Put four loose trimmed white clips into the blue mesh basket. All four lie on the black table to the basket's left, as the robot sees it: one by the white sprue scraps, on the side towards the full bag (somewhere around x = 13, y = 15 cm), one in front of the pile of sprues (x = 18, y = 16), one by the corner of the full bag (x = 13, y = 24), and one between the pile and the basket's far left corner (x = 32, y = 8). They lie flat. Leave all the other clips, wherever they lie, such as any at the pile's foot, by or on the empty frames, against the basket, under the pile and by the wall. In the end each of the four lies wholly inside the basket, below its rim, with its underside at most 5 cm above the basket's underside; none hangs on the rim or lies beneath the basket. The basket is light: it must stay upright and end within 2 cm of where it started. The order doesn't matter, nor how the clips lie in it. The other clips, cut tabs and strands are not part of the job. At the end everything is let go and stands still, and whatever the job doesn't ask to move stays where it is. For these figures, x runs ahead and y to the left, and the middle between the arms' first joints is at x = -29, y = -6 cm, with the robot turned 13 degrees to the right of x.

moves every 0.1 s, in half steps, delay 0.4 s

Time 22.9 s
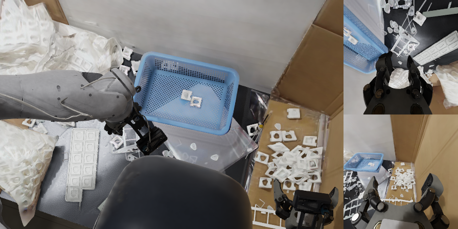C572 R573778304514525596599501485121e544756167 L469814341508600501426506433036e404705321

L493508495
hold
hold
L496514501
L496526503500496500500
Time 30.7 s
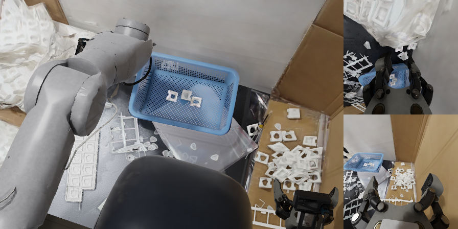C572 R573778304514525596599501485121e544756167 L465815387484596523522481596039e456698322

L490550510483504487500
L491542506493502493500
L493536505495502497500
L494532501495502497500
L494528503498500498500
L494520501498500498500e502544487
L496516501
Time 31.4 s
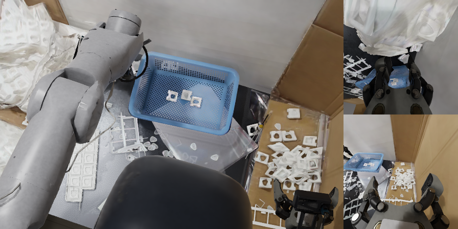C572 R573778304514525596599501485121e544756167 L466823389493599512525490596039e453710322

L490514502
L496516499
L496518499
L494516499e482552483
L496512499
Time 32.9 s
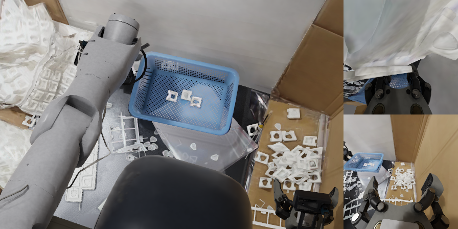C572 R573778304514525596599501485121e544756167 L465832389495599509526493596026e449731316

L497480496
L498462492
L500422482500500500490e572354514
L507396482504498499490
L518382476506496499490
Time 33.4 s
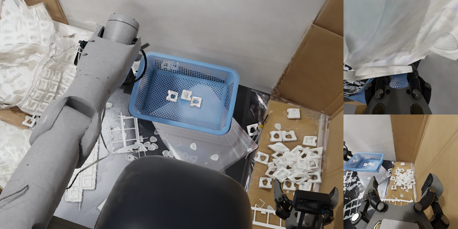C572 R573778304514525596599501485121e544756167 L465832389495600509526493596026e450729316

L539380468505494495490
L581416464508492490490
L611456464512490487490
L604518461508492490490
L586558471509494492490e495524507
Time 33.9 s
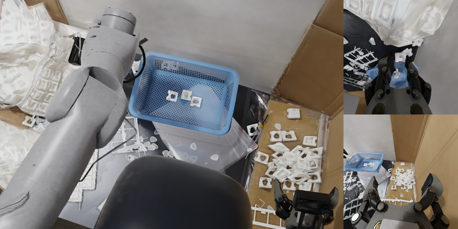C572 R573778304514525596599501485121e544756167 L467812383496599511523490597026e465698317

L556582475503496495490e474546525
L542584477498496492490
L520574490
L510566490
L506548497e476544515
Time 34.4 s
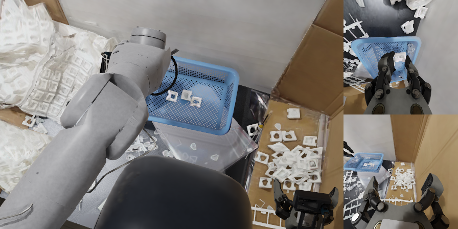C572 R573778304514525596599501485121e544756167 L488811377502598521515479597026e473690312

L504534497e474532513
L506516499499498496514
L508506498500500498512
L504500501500500500509
hold
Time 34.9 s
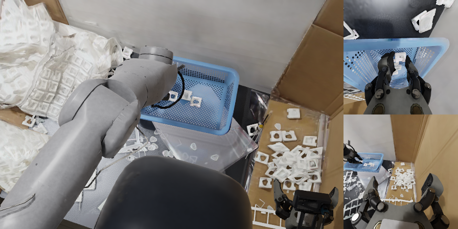C572 R573778304514525596599501485121e544756167 L492827375504598521514479597026e469703315

L504500497
L504500497
hold
hold
hold
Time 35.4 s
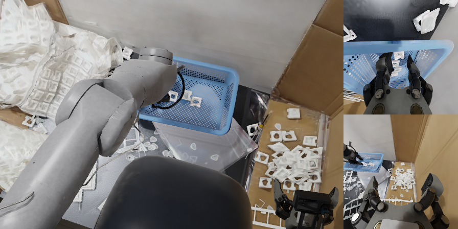C572 R573778304514525596599501485121e544756167 L492828375504598521513479597036e467703316

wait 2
L500478498
L499454496
L491416494
L481394485504500497500
L467396478507500496500e479378488
L458408472508500498500e472390483
L459432465504498497500
L462448471506500497500
L467466478
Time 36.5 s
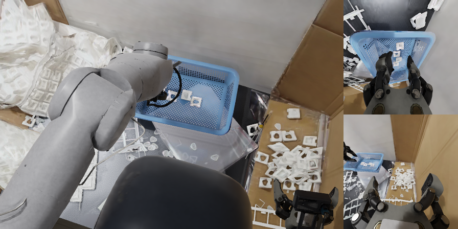C572 R573778304514525596599501485121e544756167 L489812371505597522513478597036e468687314

L473476485504500499500
L483486497
L489496498
L496498503
L497498505
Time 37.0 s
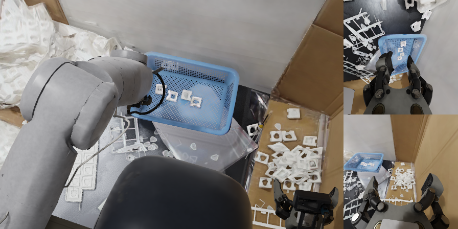C572 R573778304514525596599501485121e544756167 L481798364507596526513473596036e463668310

L497498505
L497498505
L496498503
hold
hold
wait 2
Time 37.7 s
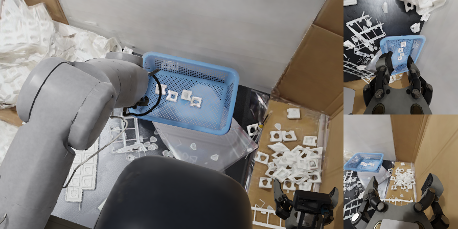C572 R573778304514525596599501485121e544756167 L479797363508596527513473595036e463667310

hold
hold
hold
hold
hold
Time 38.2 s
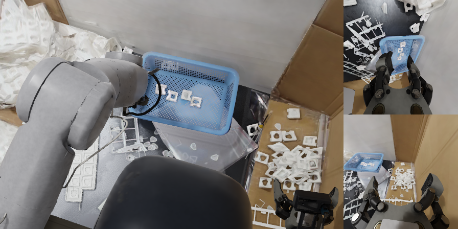C572 R573778304514525596599501485121e544756167 L479797363508596527513472595036e463667310

hold
hold
hold
hold
hold
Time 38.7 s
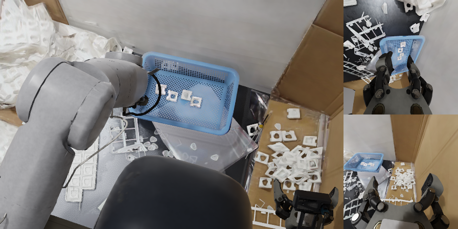C572 R573778304514525596599501485121e544756167 L479797363508596527513472595036e463666310

done
